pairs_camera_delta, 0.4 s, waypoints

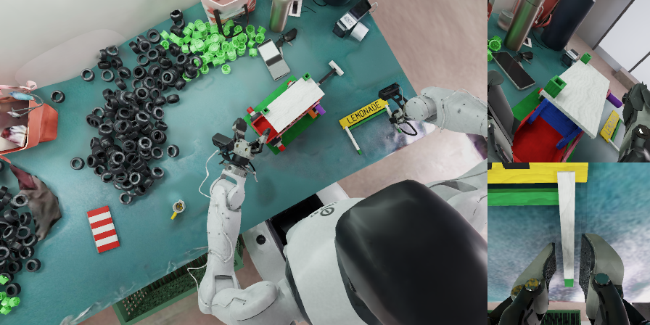R 601 -174 1260, 2 5 100, 88 -47 1, 21. L 37 -125 1027, 37 -93 -7, 74 34 -57, 99. Camera 1265, 0 -4 -100

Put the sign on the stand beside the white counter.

R: position x=-4 y=-2 z=-2 rotation rx=+0.1 ry=-0.1 rz=+0.0 grip=-21 | L: position x=+0 y=+0 z=-1 rotation rx=+0.1 ry=-0.3 rz=+0.0 grip=+1
